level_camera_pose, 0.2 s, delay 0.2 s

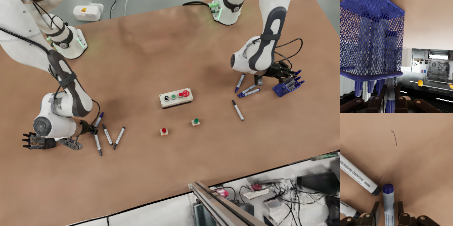R -420 932 179, 6 98 17, -93 0 38, 30. L 664 828 448, 98 17 -12, 11 8 99, 15. Camera 951, 0 96 27, 100 0 0
R395733295506598517407500538030 L666707362598517488511508599015

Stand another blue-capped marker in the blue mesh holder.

R395734295507598516407500538000 L666709362598517488511508599025
